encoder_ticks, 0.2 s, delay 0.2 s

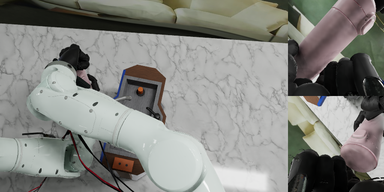R joints 9 -114 -18 -48 -14 32 53, 531 182 292, -1 0 -100, -100 0 1, 83, tips -25 -96 197, -14 -201 197, -10 -138 116, 11 -132 107, 20 -121 92. L joints 11 -53 46 -101 127 3 -70, 529 211 207, 71 70 -4, 70 -71 1, 59, tips -19 116 197, -14 190 201, -10 135 108, 3 134 100, 19 124 93. Camera 168 -31 1122, 34 3 -94, 8 -100 0
2147,748,1839,1508,1893,2412,2653,83,-25,-96,197,-14,-201,197,-10,-138,116,11,-132,107,20,-121,92,2169,1441,2576,903,3495,2086,1248,59,-19,116,197,-14,190,201,-10,135,108,3,134,100,19,124,93

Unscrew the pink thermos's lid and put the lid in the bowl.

2116,753,1865,1507,1842,2420,2661,44,-10,-104,197,-2,-187,195,-10,-138,116,10,-132,107,20,-121,92,2171,1442,2573,903,3497,2084,1250,16,-19,116,197,-14,190,201,-10,135,108,3,134,100,19,124,92
